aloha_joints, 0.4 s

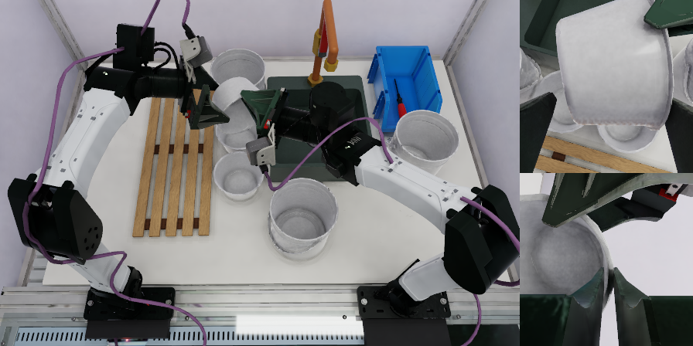R joints 38 85 60 20 -32 -88, 336 38 326, 33 94 -7, 8 5 100, 7. L joints -13 93 90 -38 56 32, 359 93 290, 23 -90 -36, -96 -27 6, 87. Camera -171 1 943, 48 1 -88, 0 -100 -1
[-0.220, 1.630, 1.563, -0.655, 0.982, 0.562, 1.00, 0.669, 1.478, 1.053, 0.342, -0.560, -1.544, 0.08]

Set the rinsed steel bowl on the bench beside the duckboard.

[-0.223, 1.626, 1.559, -0.655, 0.980, 0.561, 0.53, 0.667, 1.478, 1.052, 0.343, -0.558, -1.548, 0.00]
